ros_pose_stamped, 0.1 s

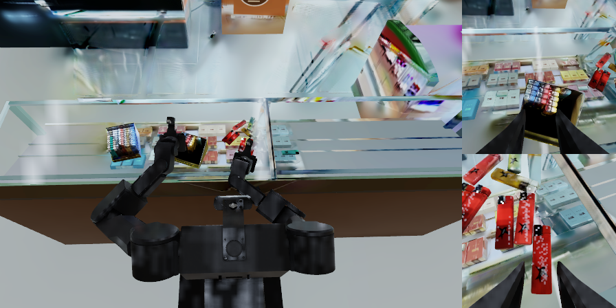R 489 -90 26, 66 -26 -70, -37 -93 0, 35. L 510 208 179, 76 -14 -64, -12 -99 7, 33. Camera -146 20 1181, 49 -2 -87, -3 -100 1
right_pose: {position: {x: 0.4888, y: -0.0896, z: 0.0265}, orientation: {x: 0.907, y: -0.171, z: 0.378, w: 0.074}}
right_gripper: {position: 0.0347}
left_pose: {position: {x: 0.5100, y: 0.2082, z: 0.1786}, orientation: {x: 0.904, y: -0.038, z: 0.422, w: 0.059}}
left_gripper: {position: 0.0328}

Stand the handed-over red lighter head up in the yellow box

right_pose: {position: {x: 0.4852, y: -0.0910, z: 0.0170}, orientation: {x: 0.908, y: -0.178, z: 0.371, w: 0.075}}
right_gripper: {position: 0.0357}
left_pose: {position: {x: 0.5100, y: 0.2081, z: 0.1784}, orientation: {x: 0.905, y: -0.037, z: 0.421, w: 0.059}}
left_gripper: {position: 0.0340}
